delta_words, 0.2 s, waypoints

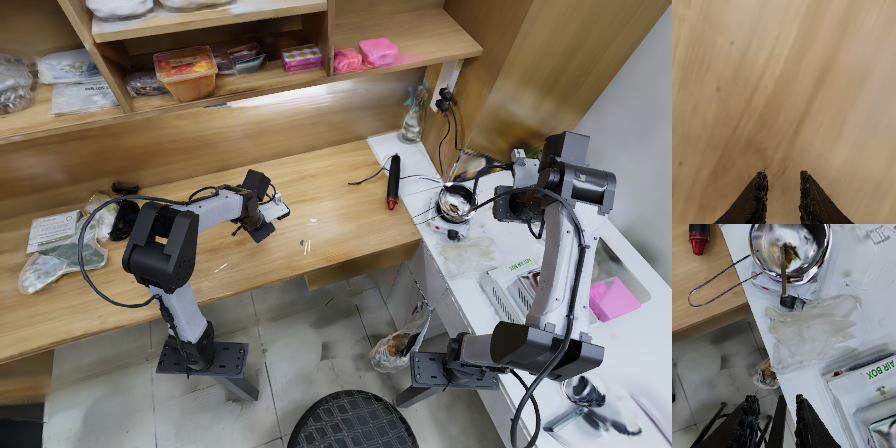R 371 595 431, 1 89 47, 100 3 -6, 20. L -194 871 540, 7 96 25, 63 15 -76, 19. Camera 917, 2 84 55, 100 -3 0

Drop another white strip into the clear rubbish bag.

R right 0 tipaway 0 close 1 L left 81 near 54 tipnear 5 ccw 2 tipleft 4 close 1
